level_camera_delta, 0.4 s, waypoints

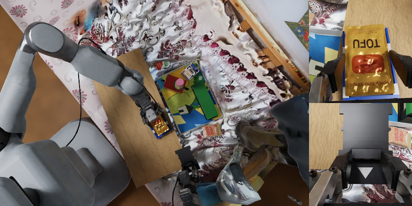R 142 1196 -232, 7 86 51, 87 -31 39, 40. L -2 1223 -37, 34 77 -54, -84 0 -53, 61. Camera 1390, -1 100 5, 100 1 0

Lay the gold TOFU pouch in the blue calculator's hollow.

R500500500500500500460 L498514499500499499460
